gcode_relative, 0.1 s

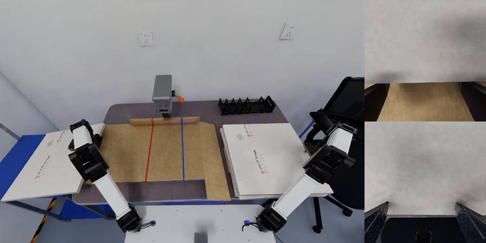R 288 -629 87, 0 -3 -100, 100 2 0, 84. L 334 580 83, -3 18 -98, 100 4 -2, 87. Camera -119 55 863, 67 2 -75, 0 -100 -3

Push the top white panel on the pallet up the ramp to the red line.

T1 G91 G1 X0.0 Y0.0 Z0.0 A0.0 B0.0 C0.0 S84.3
T2 G91 G1 X-0.5 Y14.7 Z0.3 A1.1 B0.0 C0.0 S87.8
